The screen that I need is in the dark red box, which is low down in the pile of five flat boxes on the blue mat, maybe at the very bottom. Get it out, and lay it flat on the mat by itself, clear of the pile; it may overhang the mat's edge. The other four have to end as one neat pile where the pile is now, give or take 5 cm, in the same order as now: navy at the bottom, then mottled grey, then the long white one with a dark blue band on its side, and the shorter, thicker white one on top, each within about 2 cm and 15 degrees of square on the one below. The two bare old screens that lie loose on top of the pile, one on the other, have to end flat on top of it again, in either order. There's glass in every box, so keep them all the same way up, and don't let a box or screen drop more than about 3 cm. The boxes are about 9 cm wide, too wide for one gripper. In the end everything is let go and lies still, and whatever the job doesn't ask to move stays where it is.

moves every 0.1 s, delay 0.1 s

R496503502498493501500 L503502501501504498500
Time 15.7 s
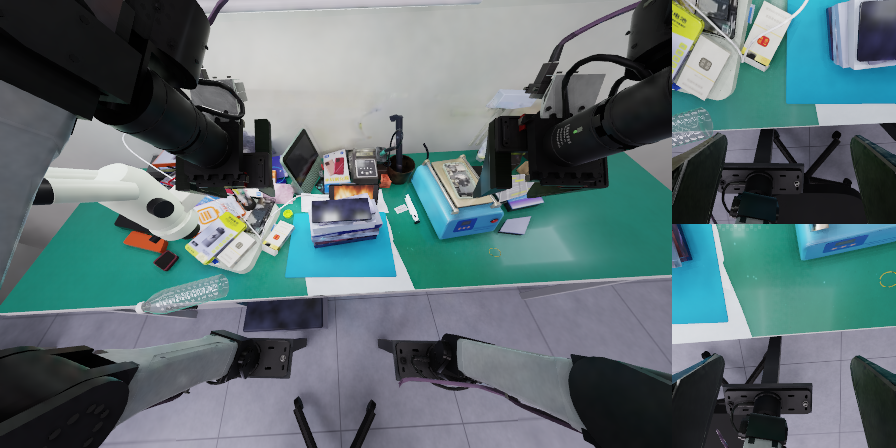C560 R572569305503590544600498496087 L458569306503588547600498497087

R492506503496486502500 L507504503502509495500
R489510507495479502500 L508507503502513494494
R486511509495475502500 L509506502503515493494
R484509512496472502494 L509505501504517492491
R483508514498470502494 L510506500505518491495
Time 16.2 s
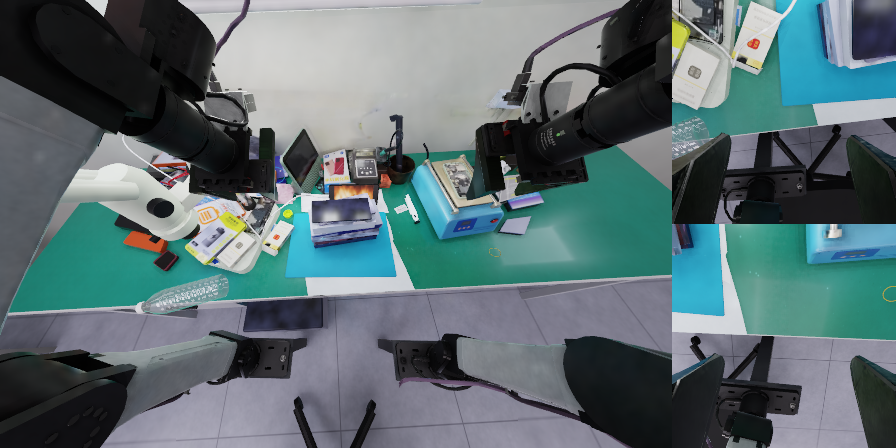C560 R571573308496591540599499512086 L459573307510589544599494488081

R483508516499469503493 L510507500506519491493
R483510516499468503500 L511508501506520491495
R483510517500468504495 L512507502508520491492
R482511517501468504500 L512507502508520491495
R481511516501469505495 L512508502509520491493
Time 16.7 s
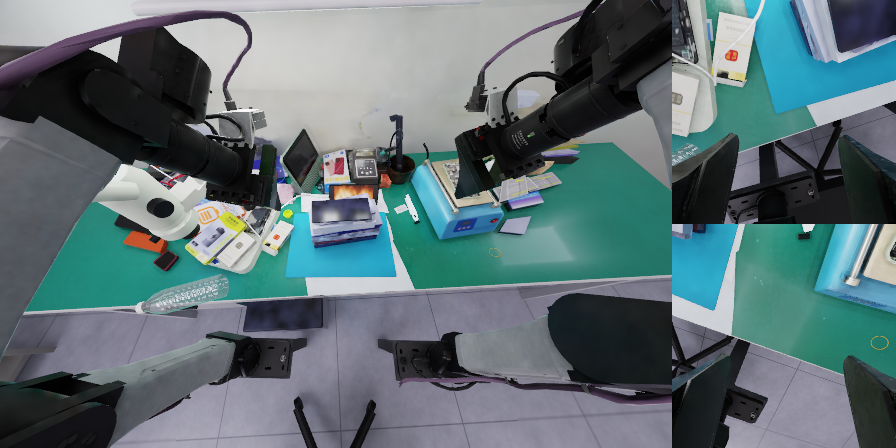C560 R568578316481592534590502544077 L461580307526587542594485471069

R480511517502469506500 L512507502510520491500
R479512517503469506495 L511508503511520490493
R479513517503469507500 L511507503512520490495
R478514517504469507495 L511507503513520490493
R478515518505470508500 L512507503514520490495
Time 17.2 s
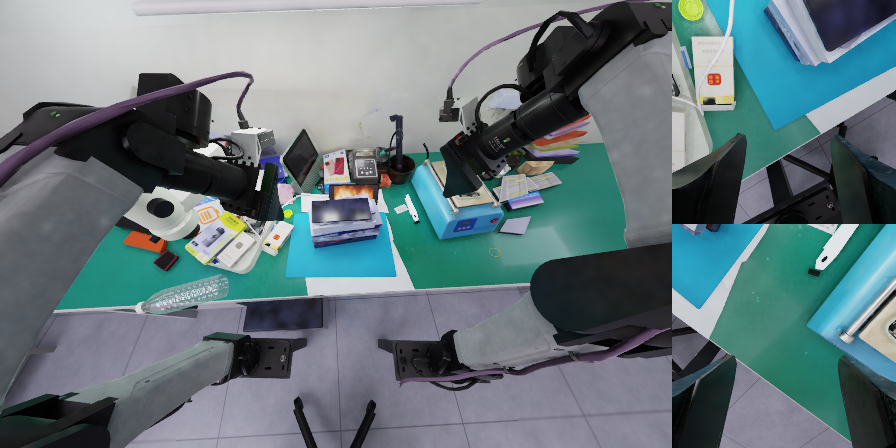C560 R563585323467590527570504571070 L463588308542582540586479453059

R477516518505470509500 L512507503516520489500
R476516518506470510500 L512507503516519489500
R475517519507470511500 L512506503517519489500
R474517518508471511500 L512506504519519489500
R473518517509471512500 L512507503520519489500
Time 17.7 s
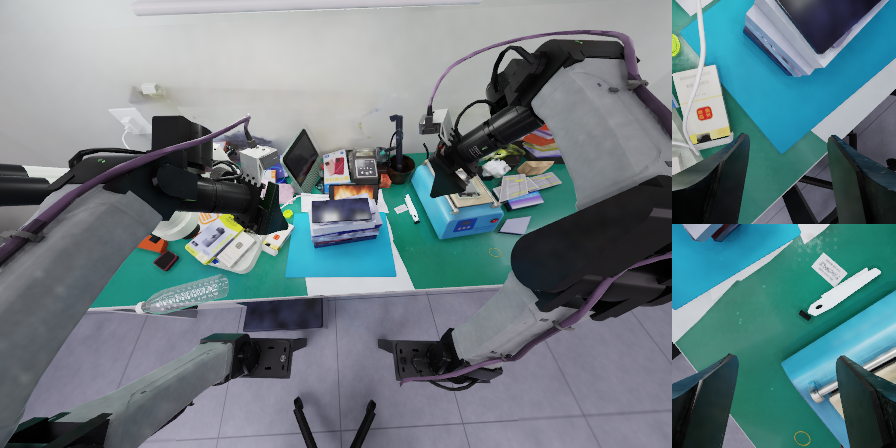C560 R559594330452586518543505590067 L465597308557572539573477436055

R472518517509472513500 L512507503521519489500
R471520517509473514500 L512507503522519489500
R471523516509473515500 L511507503524519489500
R470526513509474517500 L511508502525518489500
R469528510509475518500 L511509502527518489500
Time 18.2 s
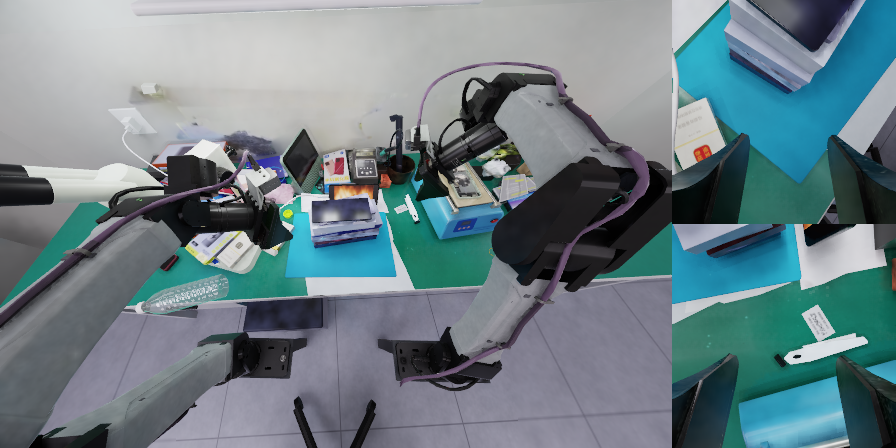C560 R552605336439579507513501599067 L467607307571559538558481421055

R467530505508476519500 L511512503528517489500
R466534500506477520500 L510515503528517489500
R471527495502483517500 L509506504523513491500
R474528488497489515500 L510509502519511492500
R476525483493493514500 L511513500516509493500
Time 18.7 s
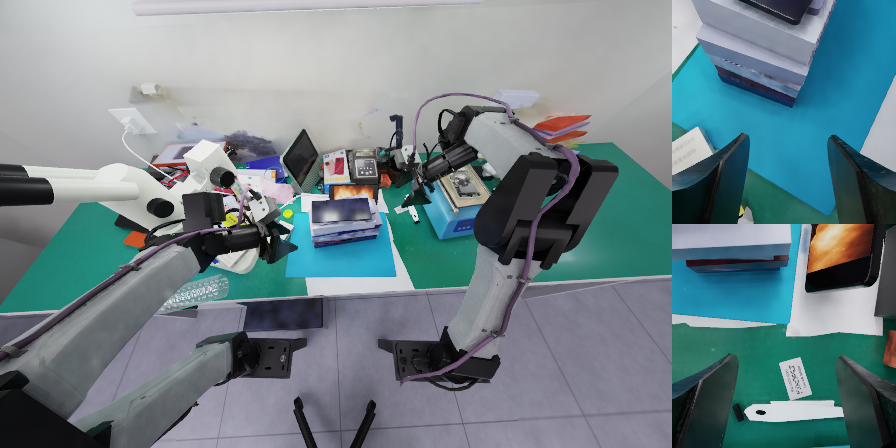C560 R545618339426568496488492599067 L469617307582543539545495411055

R477525481491494513500 L511520495512508493500
R480519485491496511500 L508512497509507494500
R482515484492497509500 L508506501508505495500
R483511484493498508500 L509503502507504496500
R483509484493498507500 L510507498503504496500
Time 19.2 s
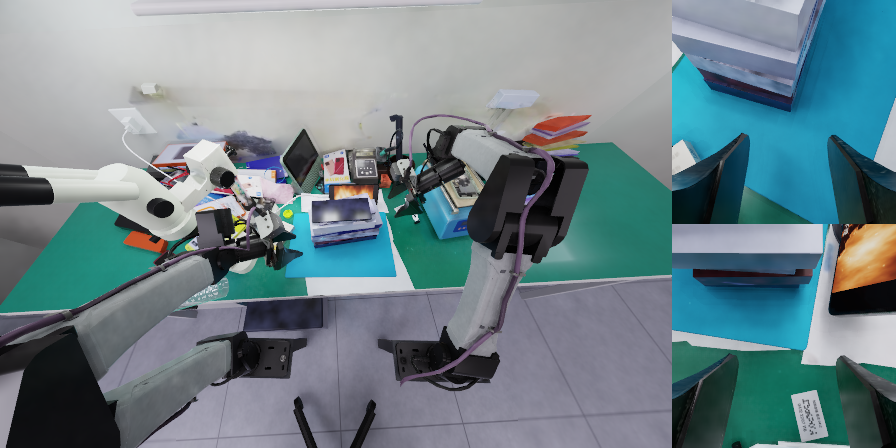C560 R541626336422562489483496598067 L471625306585536538541502409055

R484507485494498506500 L510507497500503496500
R485505487494499506500 L510506498500503496500
R487503487494499506500 L509504497500503496500
R487501489495499505500 L510503497499503497500
R486501488496499505500 L511502498499503497500
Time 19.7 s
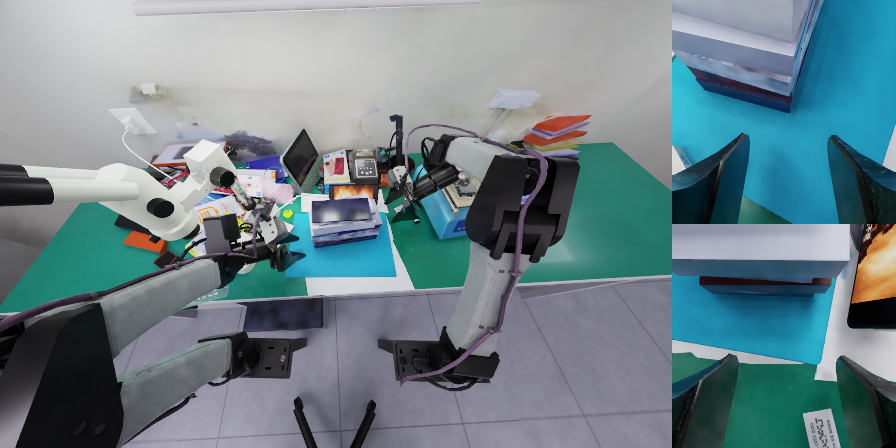C560 R539630333421560487482498598067 L472629306586535538540503408055

R485501487496498505500 L512503498498502497500
R485499488496498505500 L509505498498501498500
R487494491497499505500 L506503499
R489493491497500505500 L504502500
R490493491496500505500 L503501499
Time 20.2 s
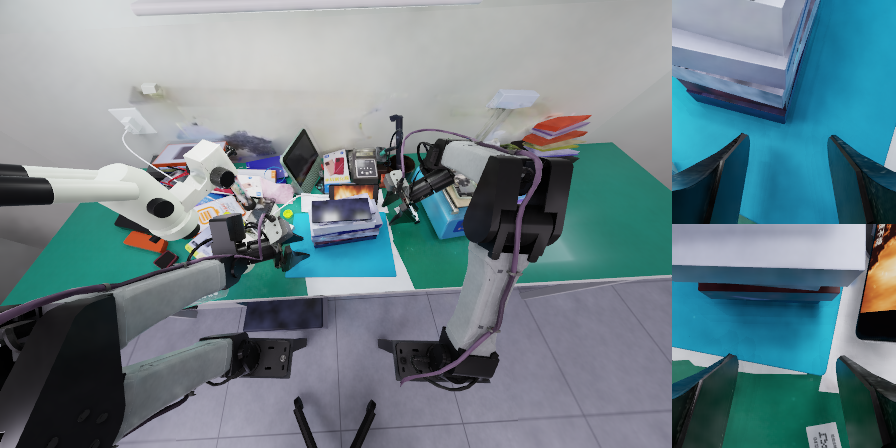C560 R538632332421560485480498598067 L475630306587533537538502408055

R490492491496500505500 L503502498
R491490492496500505500 L502502497
R492491491496500504500 L502503497
R494492491496500503500 L502503497
R496494492496500502500 L502502497
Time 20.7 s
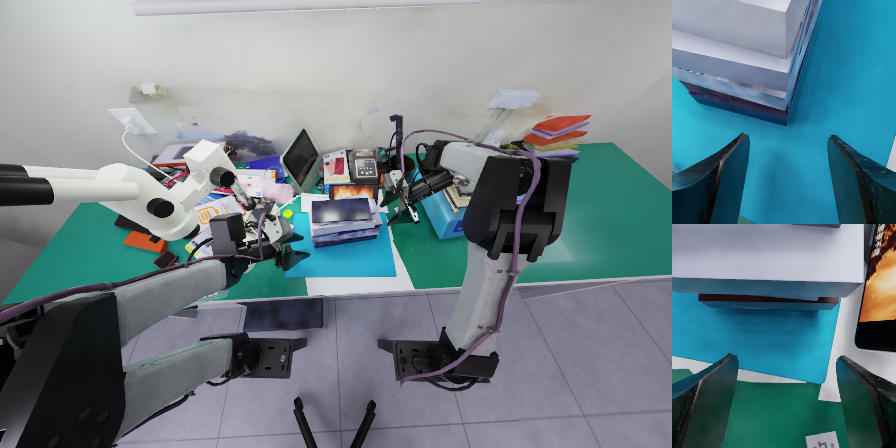C560 R536632332420558485480498598067 L475630306587533537539502408055

R498495494 L501501498
R500497496
R500498498
hold
hold
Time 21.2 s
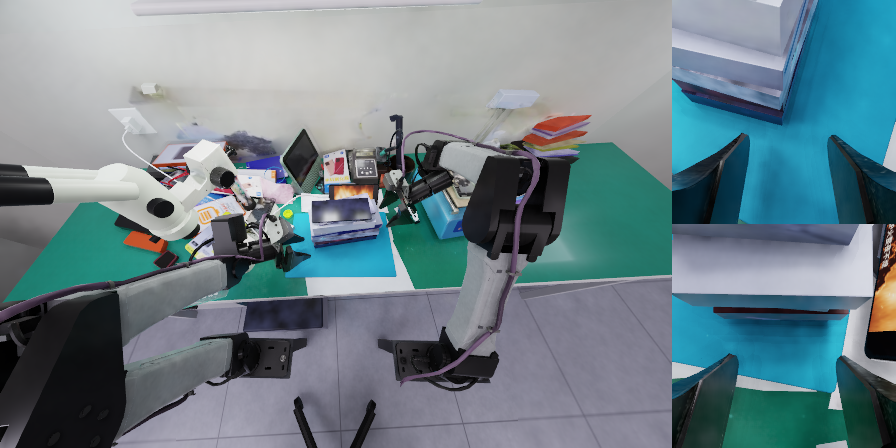C560 R535631330419556483480501598067 L476630306587534536538501408055

hold
R497499500501501499500 L504500506500499500500
R494499500502502499500 L506501511501497500500
R492499502502503499500 L508502515501496500500
R493499508504504499500 L504501515502496500500
R494501509504504499500 L504500512502497500500
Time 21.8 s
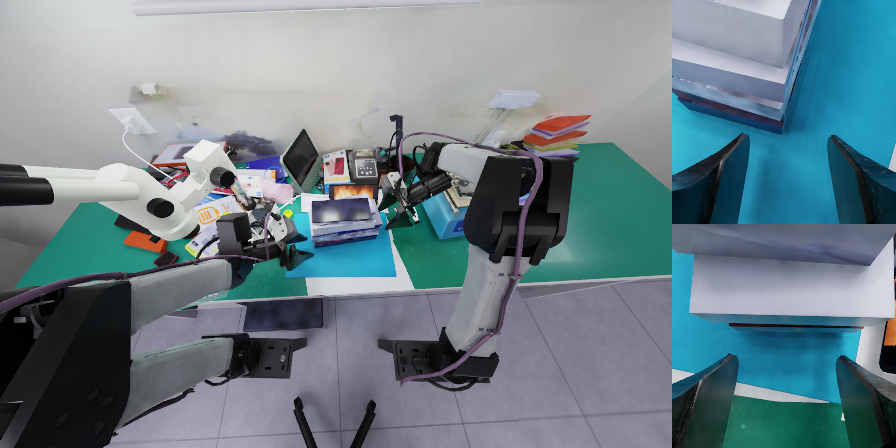C560 R533630327419555482480503598067 L478631307587533537539500408055

R495503508503503499500 L505500509502498501500
R494504507503502499500 L507501507
R494504507503502500500 L507503505
R494504506503501500500 L505503504500499500500
R494503507504501500500 L505502503
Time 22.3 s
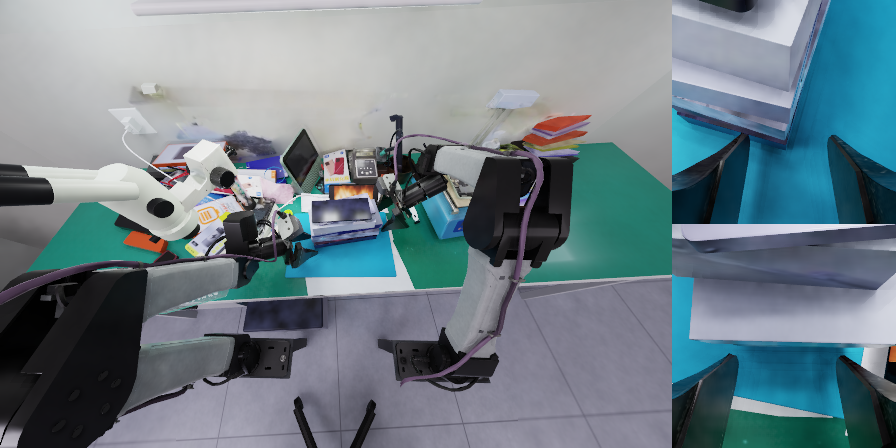C560 R530631326419556482480503598067 L481632309587533537539500408055

R496502508504501500500 L503500503
R498501509504501500500 L501499503
R500501510504502500500 L499499504
R500501510504502500500 L499499504
R500501510504502500500 L499499504
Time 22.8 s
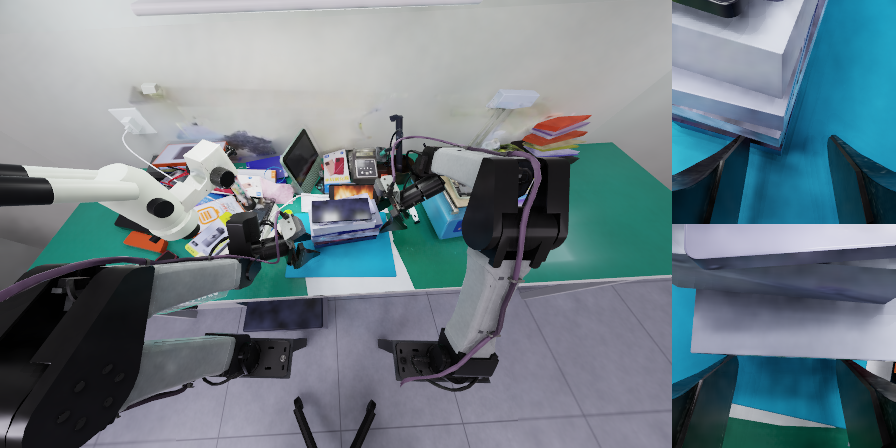C560 R529631325419555481479503598067 L482633309587533536539499408055

R500501510504502500500 L499499504
R500500509503502500500 L499499503
R500500506 L500500502
R500500503
hold
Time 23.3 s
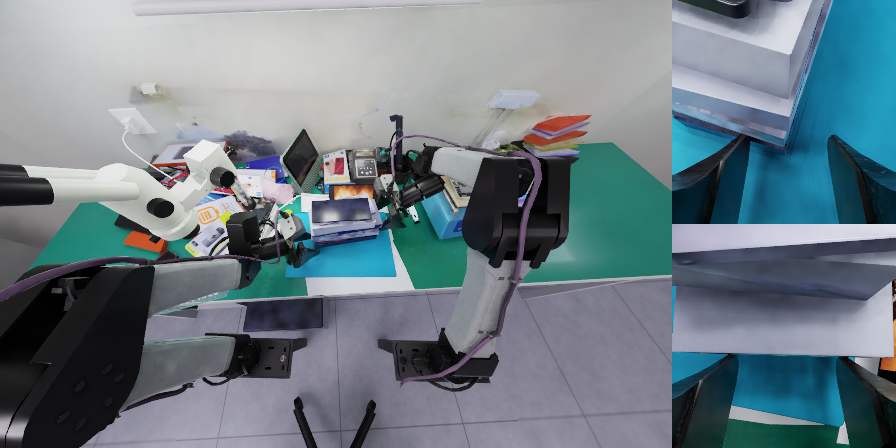C560 R529632328419556484481500598067 L482633309586533538540500408055

hold
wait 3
R498500498500499500500 L503500498500502500500
R496500498 L505500497500503500500
R490497498500498502500 L509498493500506499500
R484494498500497504500 L512496490500508497500
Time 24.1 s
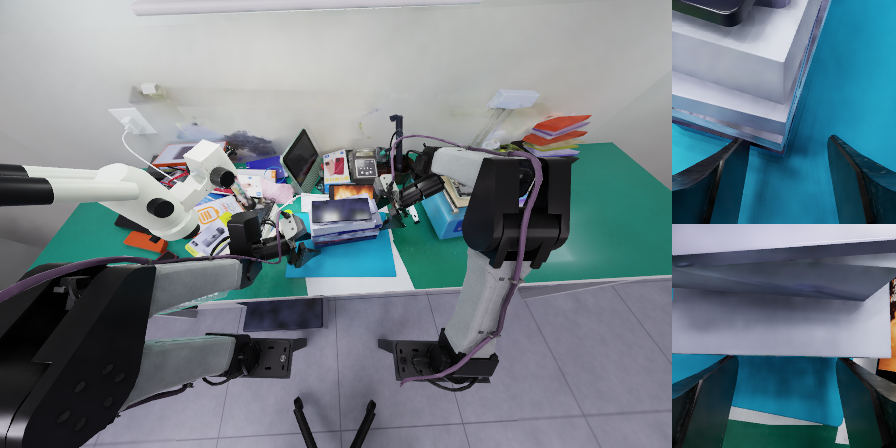C560 R529632328419556484481500598067 L482633309587533537539501408055

R476488489495498508500 L516485494505511496500
R466481479489498512500 L520475498510514494500
R466481479489498512500 L520475498510514494500
R459470475486498515500 L524461499516518493500
R452459471483498519500 L528447500521521491500
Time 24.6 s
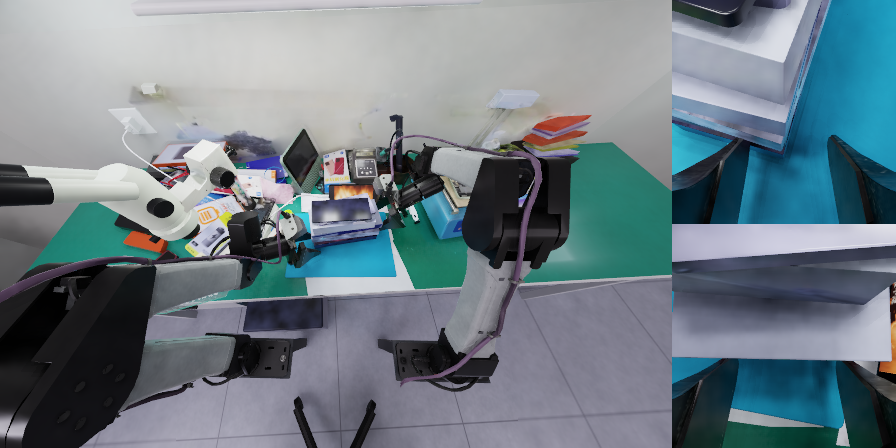C560 R529632328418556484481500598067 L482633309587533537539501408055

R452455470483498519500 L527442499521522491500
R453451470483498518500 L527437498521522491500
R453452468485499518500 L527434494523524490500
R453454470486499518500 L528438495524524490500
R454456468487499519500 L528438491524525489500
